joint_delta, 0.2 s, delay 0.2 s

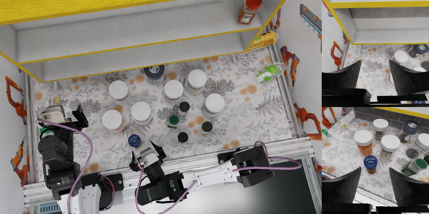R joints 97 101 66 -13 72 46, 109 96 153, 92 31 -24, 33 -94 2, 74. L joints 5 36 48 -23 5 1, 274 315 287, 97 -2 -22, -2 -100 0, 77. Camera 36 42 1130, 22 -4 -98, -18 -98 0

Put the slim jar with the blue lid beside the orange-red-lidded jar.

R520537502522524528500 L500500500500500500499
